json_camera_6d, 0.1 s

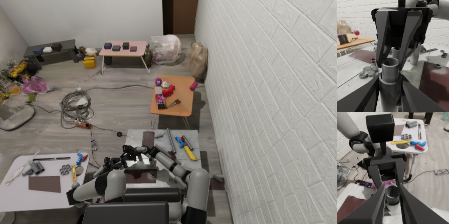R -321 322 1126, -89 44 12, -28 -73 62, 21. L -322 345 1155, 89 -36 27, 45 69 -56, 30. Camera 1183, -1 -63 -77
{"right": {"position": [-0.321, 0.322, 1.126], "rotation": [-0.356, -0.521, -0.776, -0.276, -0.734, 0.620], "gripper": 0.021}, "left": {"position": [-0.322, 0.345, 1.155], "rotation": [-0.017, -0.625, -0.780, 0.452, 0.691, -0.564], "gripper": 0.030}}

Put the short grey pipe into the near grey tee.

{"right": {"position": [-0.320, 0.324, 1.128], "rotation": [-0.358, -0.523, -0.774, -0.278, -0.731, 0.623], "gripper": 0.011}, "left": {"position": [-0.320, 0.346, 1.154], "rotation": [-0.018, -0.635, -0.772, 0.442, 0.688, -0.576], "gripper": 0.019}}
